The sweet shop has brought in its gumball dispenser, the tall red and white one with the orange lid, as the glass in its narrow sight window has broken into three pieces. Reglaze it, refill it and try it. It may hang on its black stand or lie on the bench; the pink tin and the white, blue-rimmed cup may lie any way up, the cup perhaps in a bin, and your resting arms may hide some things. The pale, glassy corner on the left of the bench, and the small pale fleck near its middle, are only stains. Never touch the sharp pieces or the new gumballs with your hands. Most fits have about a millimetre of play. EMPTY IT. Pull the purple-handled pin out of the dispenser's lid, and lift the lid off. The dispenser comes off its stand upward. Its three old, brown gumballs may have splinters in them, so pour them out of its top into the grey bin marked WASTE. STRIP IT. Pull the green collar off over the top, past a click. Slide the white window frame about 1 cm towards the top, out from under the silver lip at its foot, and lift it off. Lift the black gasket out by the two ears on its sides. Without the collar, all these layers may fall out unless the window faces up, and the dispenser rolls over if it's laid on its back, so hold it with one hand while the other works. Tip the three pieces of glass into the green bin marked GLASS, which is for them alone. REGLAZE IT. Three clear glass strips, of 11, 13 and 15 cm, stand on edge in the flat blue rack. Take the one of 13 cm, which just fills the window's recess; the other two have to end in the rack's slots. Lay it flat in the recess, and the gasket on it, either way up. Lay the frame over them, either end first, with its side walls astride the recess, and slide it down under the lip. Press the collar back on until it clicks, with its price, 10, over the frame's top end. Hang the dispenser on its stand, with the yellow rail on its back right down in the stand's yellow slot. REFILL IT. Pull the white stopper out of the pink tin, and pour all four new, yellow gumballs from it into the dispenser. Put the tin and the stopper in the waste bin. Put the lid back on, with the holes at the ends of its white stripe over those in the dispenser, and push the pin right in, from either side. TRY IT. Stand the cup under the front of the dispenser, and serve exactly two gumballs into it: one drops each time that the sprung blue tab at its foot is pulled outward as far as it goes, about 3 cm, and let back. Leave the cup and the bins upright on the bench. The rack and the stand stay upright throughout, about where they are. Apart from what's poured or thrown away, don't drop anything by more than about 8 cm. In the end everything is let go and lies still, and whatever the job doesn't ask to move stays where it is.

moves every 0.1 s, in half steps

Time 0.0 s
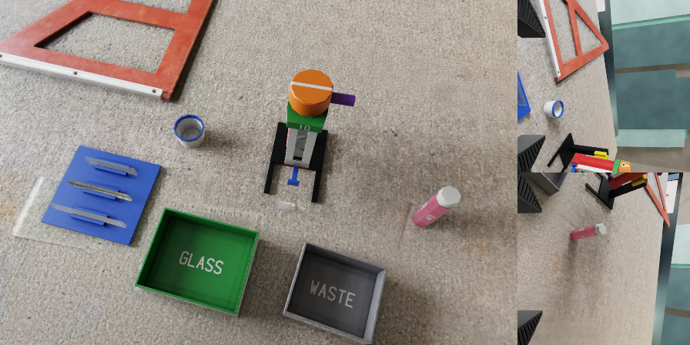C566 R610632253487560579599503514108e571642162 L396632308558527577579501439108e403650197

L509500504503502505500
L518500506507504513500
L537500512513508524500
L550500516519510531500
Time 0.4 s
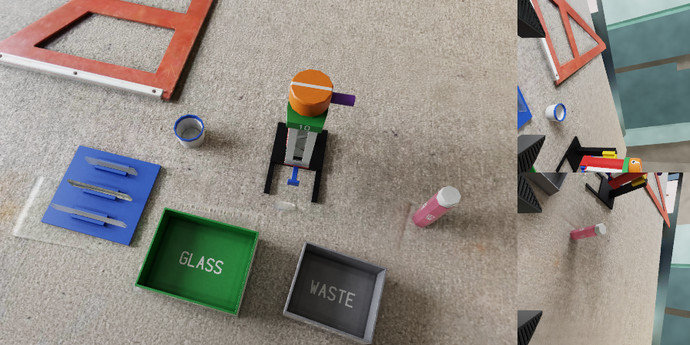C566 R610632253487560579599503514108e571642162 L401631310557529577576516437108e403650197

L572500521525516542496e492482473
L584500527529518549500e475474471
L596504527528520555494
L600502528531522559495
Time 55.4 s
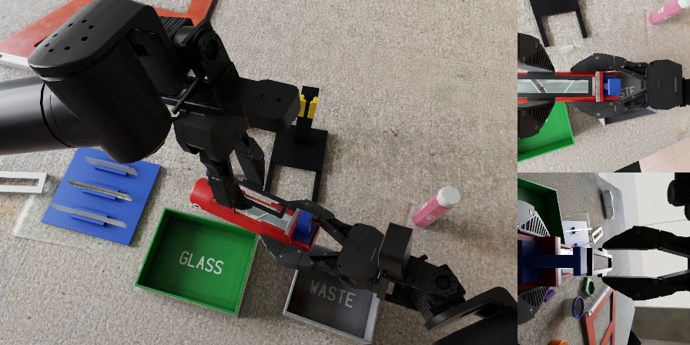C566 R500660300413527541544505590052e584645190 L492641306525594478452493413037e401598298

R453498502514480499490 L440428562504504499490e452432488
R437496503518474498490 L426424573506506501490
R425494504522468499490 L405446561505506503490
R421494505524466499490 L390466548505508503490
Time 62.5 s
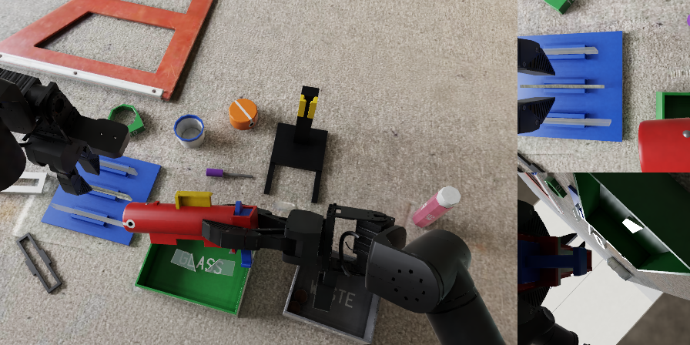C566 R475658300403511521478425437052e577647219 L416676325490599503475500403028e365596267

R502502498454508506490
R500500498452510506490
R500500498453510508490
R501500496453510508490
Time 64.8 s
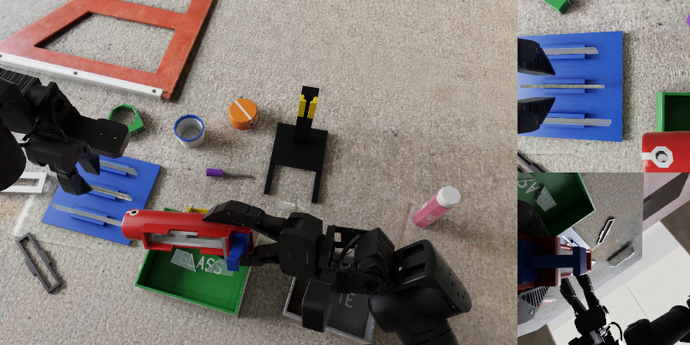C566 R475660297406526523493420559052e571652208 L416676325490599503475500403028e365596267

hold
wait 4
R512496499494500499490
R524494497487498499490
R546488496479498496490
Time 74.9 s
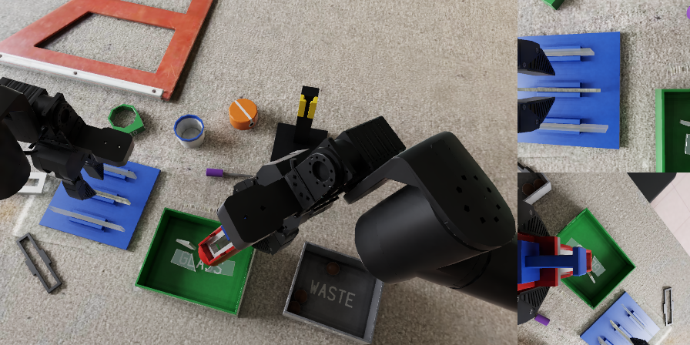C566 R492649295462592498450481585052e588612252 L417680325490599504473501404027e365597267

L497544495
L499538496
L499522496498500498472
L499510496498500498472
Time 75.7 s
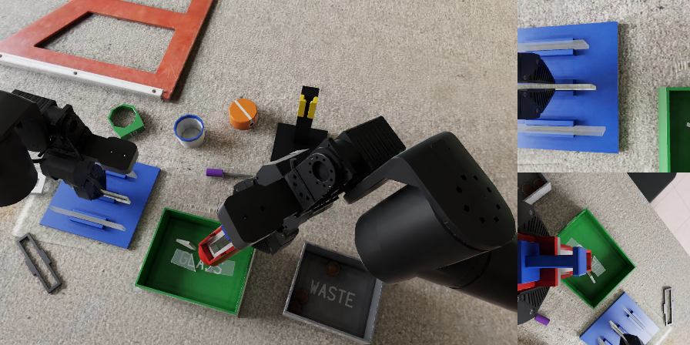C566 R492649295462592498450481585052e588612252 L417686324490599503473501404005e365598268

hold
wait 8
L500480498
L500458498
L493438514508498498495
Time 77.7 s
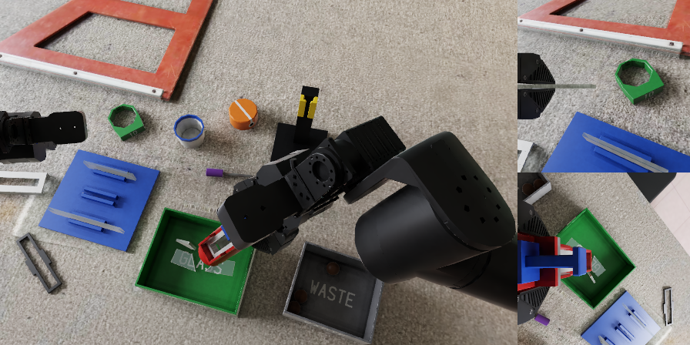C566 R492649295462592498450481585052e588612252 L393674352481580557506559419005e359592256

L436532557539476502495
L456534544529482500495
L464536534522486499495
L480540521512492499495
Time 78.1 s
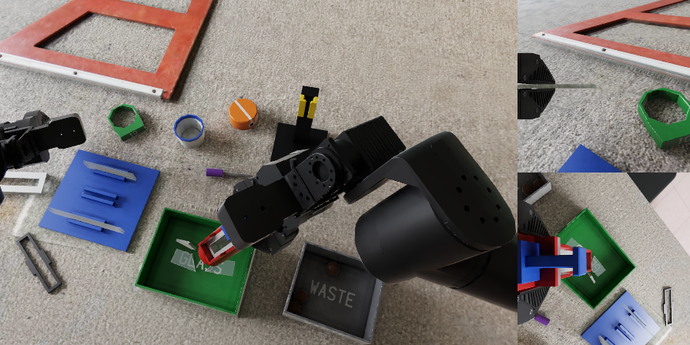C566 R492649295462592498450481585052e588612252 L384681360473567569515574434005e360594259

L490544508504496499495
L499538504
L498536502
L500520502500500500514
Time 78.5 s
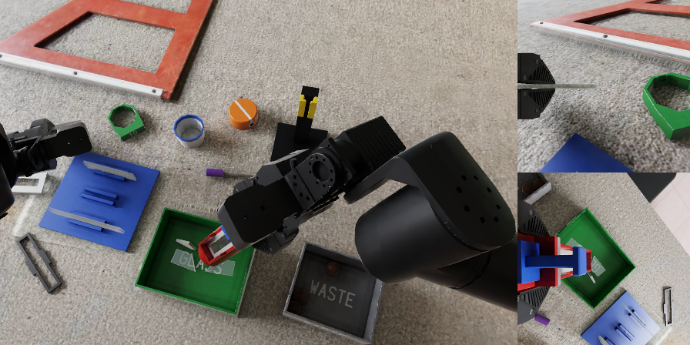C566 R492649295462592498450481585052e588612252 L384688361473567569516574435005e362597261

L500506502500500500506
hold
hold
hold
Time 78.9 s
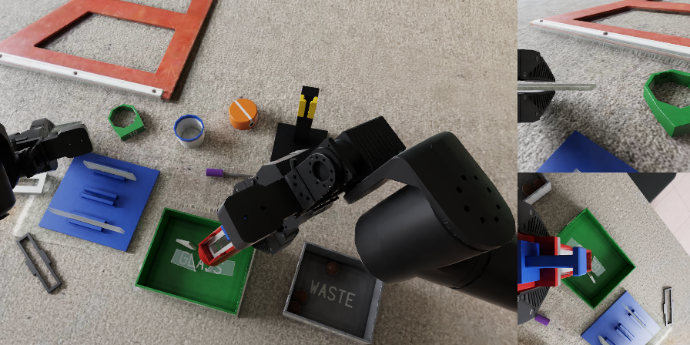C566 R492649295462592498450481585052e588612252 L383689361472567569516574435011e362597261

hold
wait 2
R497500503497504507490 L504494491
R493502504494508511490 L506492478
R489504504489518523490 L505486474
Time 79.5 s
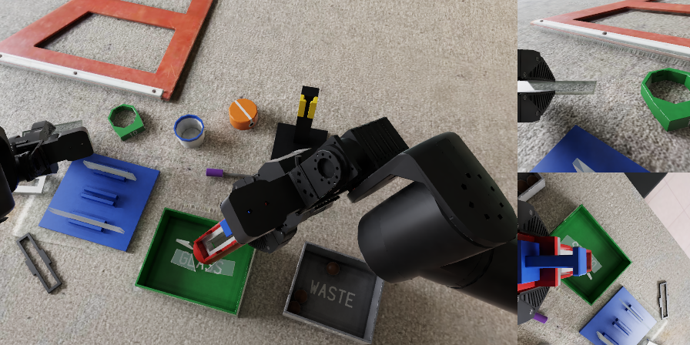C566 R491649296456590497455480587052e588615250 L385688358473567569516574435011e361596260

R483504508484524530490 L505484474
R478506511478532541490e504560450 L506468478
R472506514474538551490 L504454481
R468512515472542551490 L503448493489500494500
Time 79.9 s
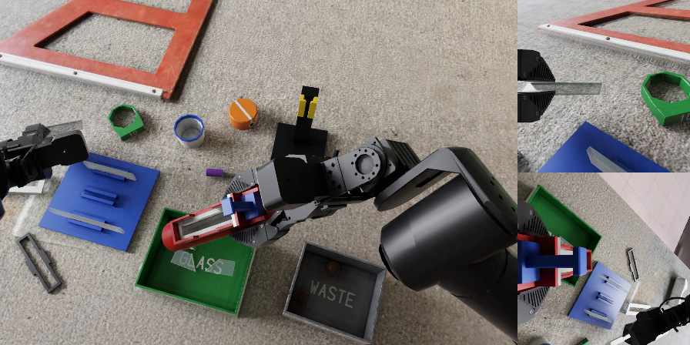C566 R485649299430572499483484597052e587627240 L386683353473569567516572433011e359593257

R460516515471542553490 L502454500475502489500
R440528509474536549490 L496468519465504481514
R428540509477532544490 L493492526454504477514
R423540504481524535490 L483500534452502478524
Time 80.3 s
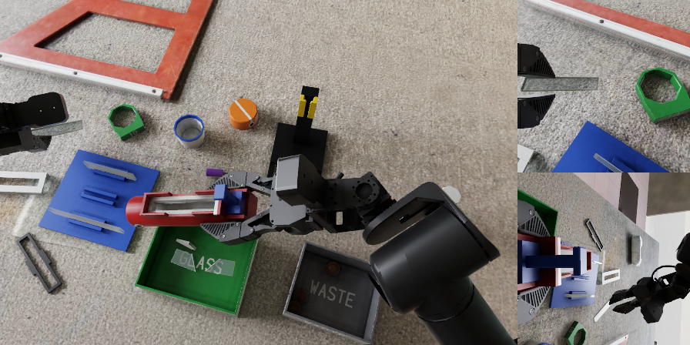C566 R474655303412547510511499599052e577644227 L386680355487589544522545414023e360592259

R427540501484520530490 L487502535452502476517
R445526502490512521490e443540461 L482500532457500479521
R461520498491508514490 L484500530463500481514
R480504500496504509490 L487500525470500486508
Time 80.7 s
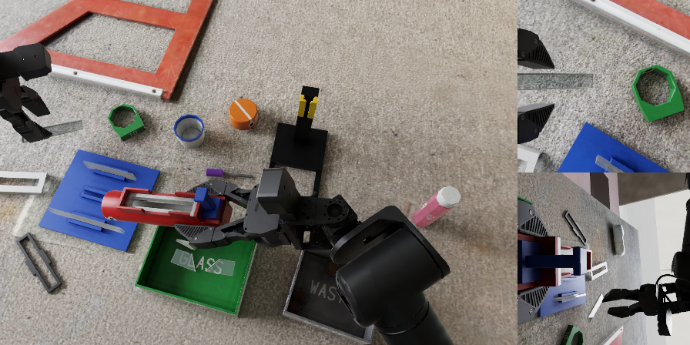C566 R464660304408537515520508598052e567651221 L385681359502599514524513404045e367597271

R493500497 L488500521477500489500
R500496498 L493500514484500491500
R498496498 L490500510489498494500e528520527
R497496497 L495500505493498497500e515516513
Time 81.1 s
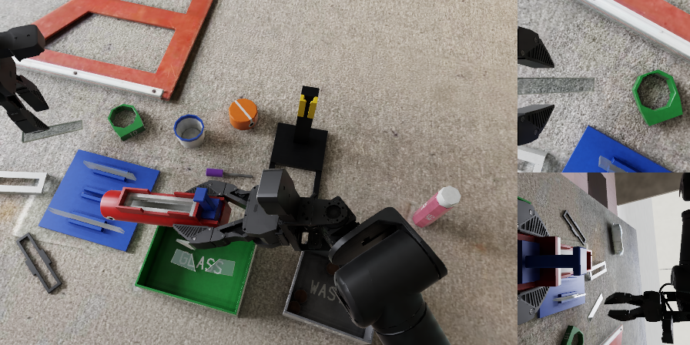C566 R464661304408536516520509598052e567652220 L384681362507600502523501403046e374600278

R497496497e509496502
R497496497e509496502
hold
hold
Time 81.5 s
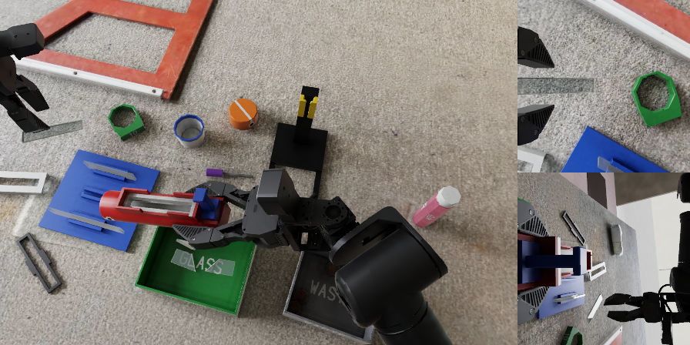C566 R464660304408536515520509598052e567651220 L384681362508600502524500403046e374601279

hold
hold
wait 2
L498516500
L498532500
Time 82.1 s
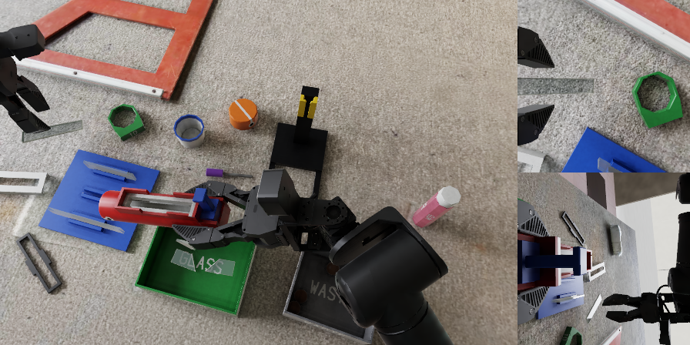C566 R463660304408535515519509598052e568651220 L384683362508600502524500403046e375601279

L498546500
L496550501
L495542497
L497530497
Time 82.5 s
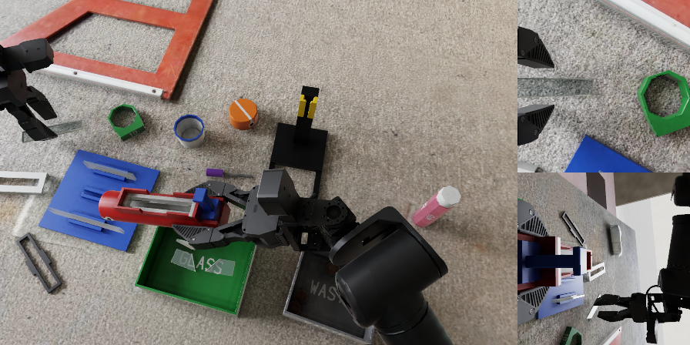C566 R463660304408535515519509598052e568651220 L384691363508600502524500403046e377604280

L500516498500498502464
L500508498500498500464
L500502498500500500473
L498500498500500500487
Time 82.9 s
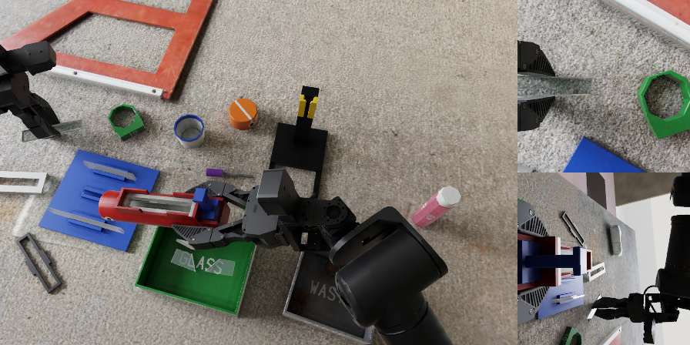C566 R463660304408535515519509598052e568651220 L384692363508600502525500403025e377605281

L498502498500500500487
L496502499500500500487
hold
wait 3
L500478498
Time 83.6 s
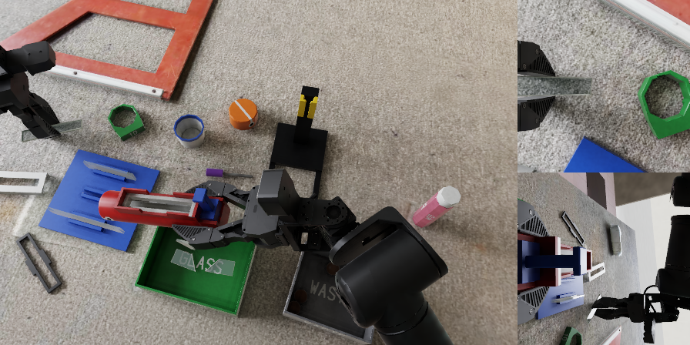C566 R463660304408535515519509598052e568651220 L384692362508600502525500403025e377604280

L500454500
L526424486500506498490
L551408471502510498490
L576408453501514496490
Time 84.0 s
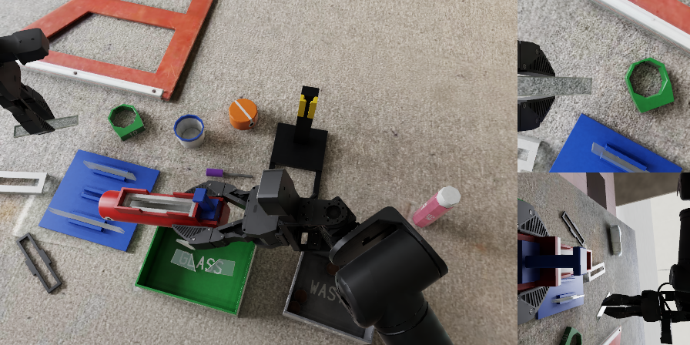C566 R463660304408535515519509598052e568651220 L389678357509600500521498402025e371599275

L589418440499516494490
L594424435499518494490
L592424435501518496490
L594426433501518496490
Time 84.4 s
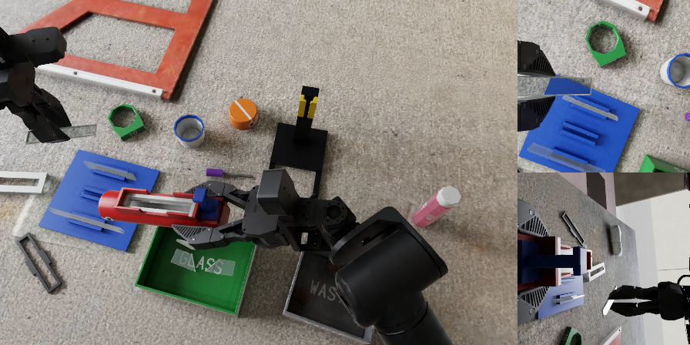C566 R463660304408535515519509598052e568651220 L407664343512599497510496401025e366594270

L594430431499518494490
L595436428499518494490
L595440428499518494490
L599446426499520494490e509506512
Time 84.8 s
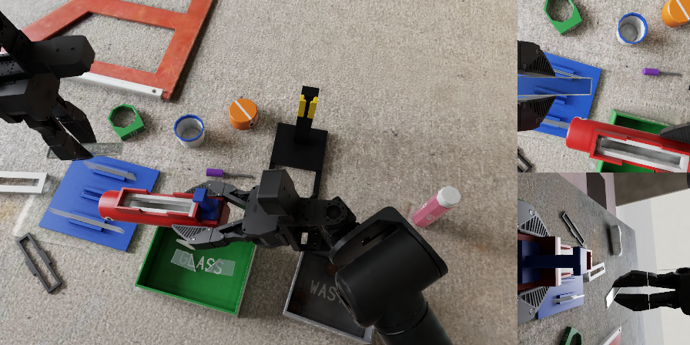C566 R463660304408535515519509598052e568651220 L426652328515599493498493400025e365592269

L601450427499520494490e515512521
L602456423499520494490
L600456423499520494490
L588472434501516496490
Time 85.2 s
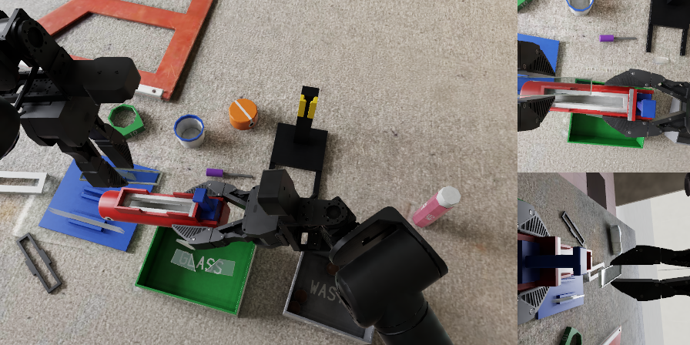C566 R463660304408535515519509598052e568651220 L446644312518598489486491401025e370594275

L576490445501514496490
L546514466502508498490
L521532485e506498507
L505524493e500492500
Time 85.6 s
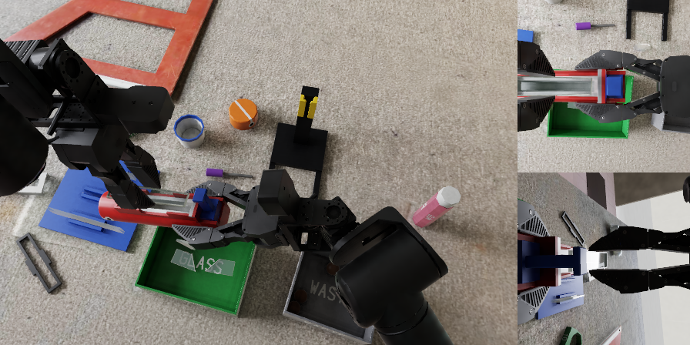C566 R463660304408535515519509598052e568651220 L454647306519597488481492402025e373596279

L498504498
L500496502
hold
hold
L502500502508500498490
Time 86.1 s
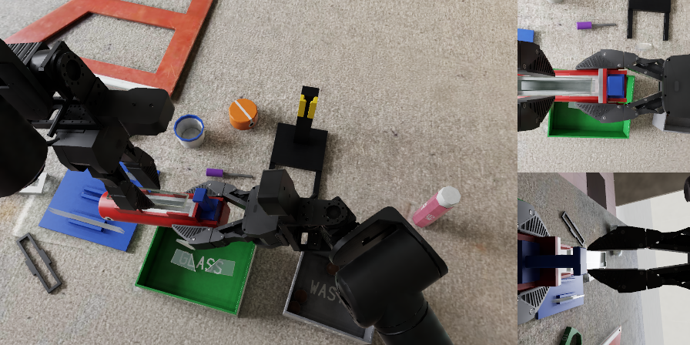C566 R463660304408535515519509598052e568651220 L454647307519598490481493402025e373595278

L504502501516498497490
L503504497520498496490
L503504497522498495490
L503506497516498497490
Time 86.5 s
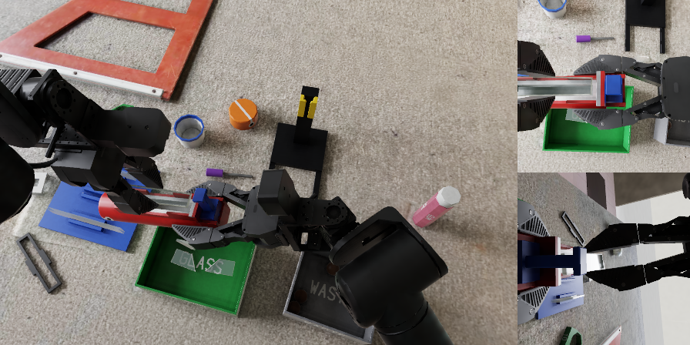C566 R463660304408535515519509598052e568651220 L455649307522598503483507402025e370596275

L503506497508500498490
L502506498
L500506500
L502504500
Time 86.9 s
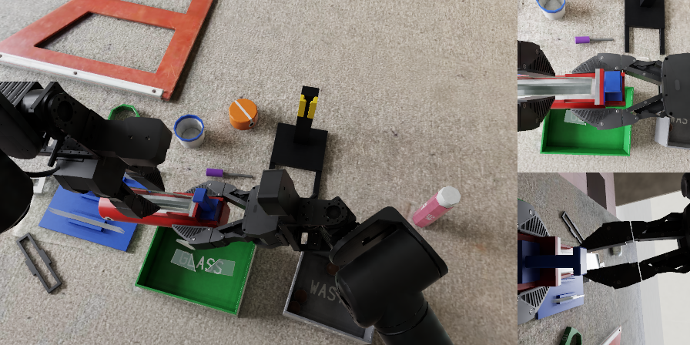C566 R463660304408535515519509598052e568651220 L456650307522597505483509402025e370596275

hold
L503498497
L505498495
L505498495498500500490
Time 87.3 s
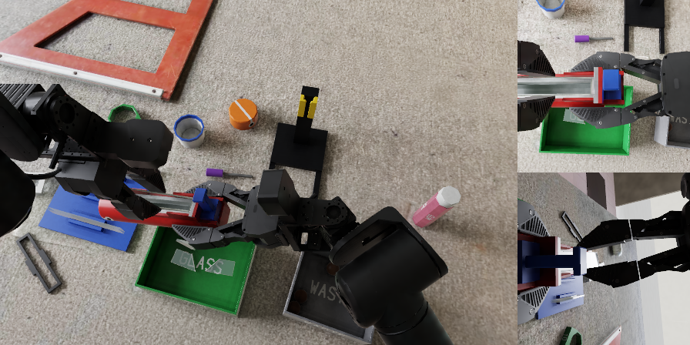C566 R463660304408535515519509598052e568651220 L456650306522597505483509402025e370597275

L505498497
L504502499488502501490
L502506500480502502490
L503506503480502502490e512492516
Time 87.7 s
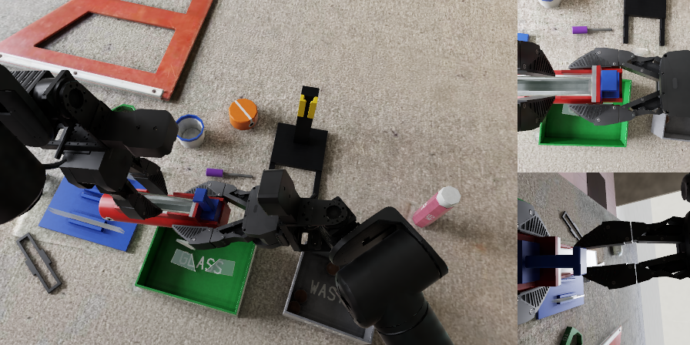C566 R464660304408536515519509598052e568651220 L457651305521598495482499402025e372597277

L502506502482502502490e512492516
L503506503489502496490
L503508503494500493490
L502510502496500491490
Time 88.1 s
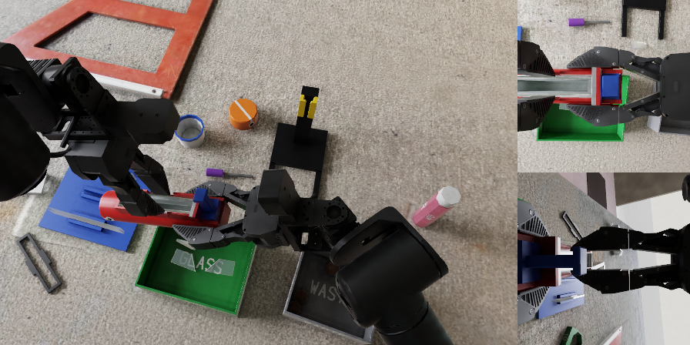C566 R464660304408536515520509598052e568651220 L457653306524596487481492402025e372597278

L502510500498500490490
L502504500499500494490
hold
hold
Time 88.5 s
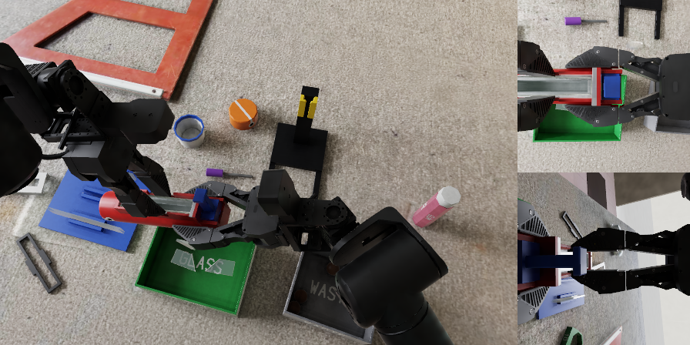C566 R464660304408536515519509598052e568651220 L457654306527595487481492402025e371597276

hold
hold
L500500500502500500514
L500500500502500500509
L500500500500500500507
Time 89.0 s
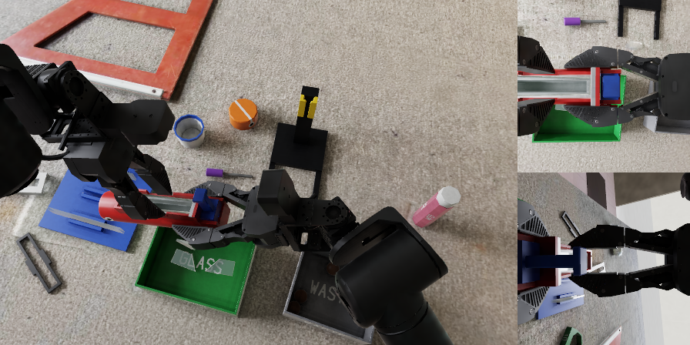C566 R463660304408535515519509598052e568651220 L457654306527595487481492402032e371597276

hold
L495476503
L489452506
L454454506504510501500
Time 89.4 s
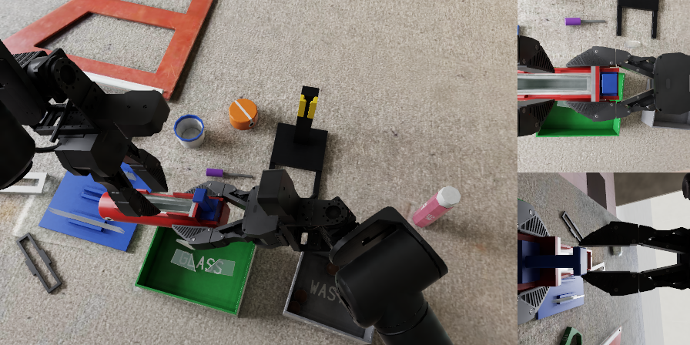C566 R463660304408535515519509598052e568651220 L455648305527595486478491403033e369595273

L418468497506518501500
L390502485507526503513
L378528477507532503513
L373542470505532505520
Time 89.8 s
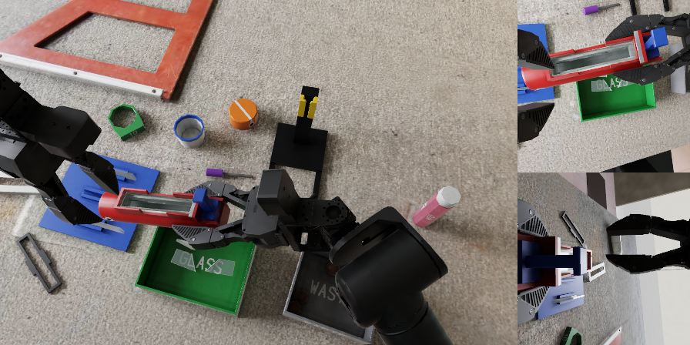C566 R463660304408535515519509598052e568651220 L434649302523596486458497409044e359586255

L373544472505530505514
L379552469503532503512
L381562468503530503507e492452442
L392580466503528503500e498458464
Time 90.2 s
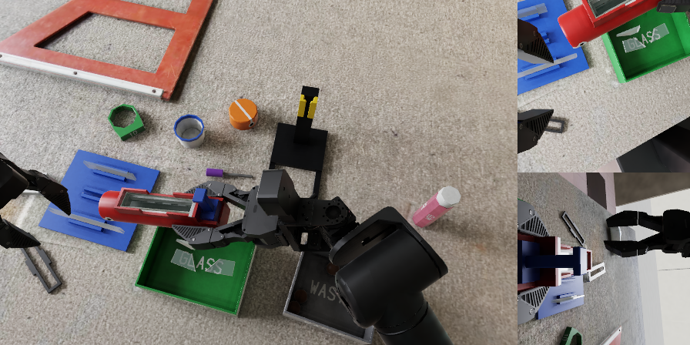C566 R463660304408535515519509598052e568651220 L410660297517598486437500422058e355578241

L400590464503526505500
L421590464501522504500
L434584467498516502500
L456562475498512502500
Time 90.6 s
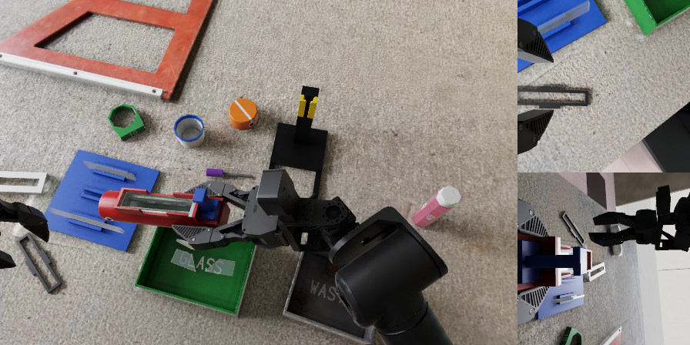C566 R463660304408535515519509598052e568651220 L395677291513598486426500433059e355576239

L469542480498508502500
L486520491
L495508495
hold
